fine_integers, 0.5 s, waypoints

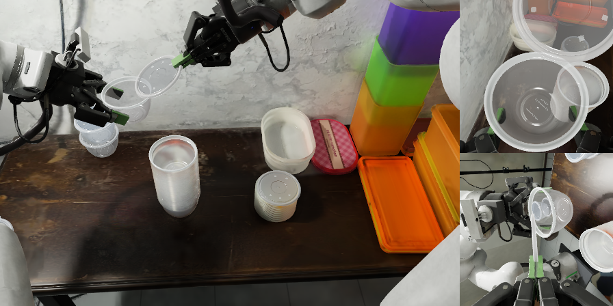R 445 72 386, -24 85 -47, 11 -46 -88, 4. L 444 200 280, 20 -76 -62, -96 -26 1, 79. Camera -189 15 829, 67 -4 -74, -6 -100 1
44458,7242,38631,-20541,-2585,1793,371,44439,20003,28009,19308,-14711,9328,7931

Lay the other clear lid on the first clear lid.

39025,-470,33631,-20480,-2741,1631,3,43574,18849,27809,18667,-15274,9015,4571
